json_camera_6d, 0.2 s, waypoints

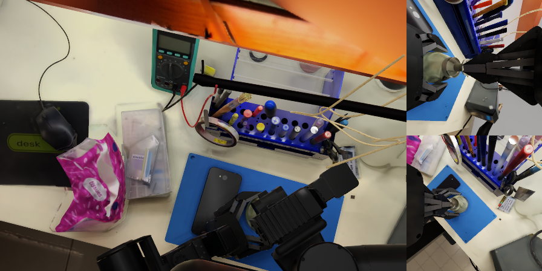R 121 146 920, 0 16 99, 53 84 -13, 0. L 129 156 1011, 85 -37 37, 44 89 -14, 77. Camera 1051, 0 -15 -99
{"right": {"position": [0.121, 0.146, 0.920], "rotation": [0.851, -0.518, 0.088, 0.525, 0.840, -0.135], "gripper": 0.000}, "left": {"position": [0.129, 0.156, 1.011], "rotation": [0.277, -0.282, -0.918, 0.442, 0.886, -0.138], "gripper": 0.077}}

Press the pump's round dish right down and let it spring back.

{"right": {"position": [0.122, 0.144, 0.921], "rotation": [0.846, -0.526, 0.081, 0.533, 0.836, -0.132], "gripper": 0.000}, "left": {"position": [0.129, 0.156, 1.011], "rotation": [0.277, -0.282, -0.919, 0.442, 0.886, -0.138], "gripper": 0.036}}
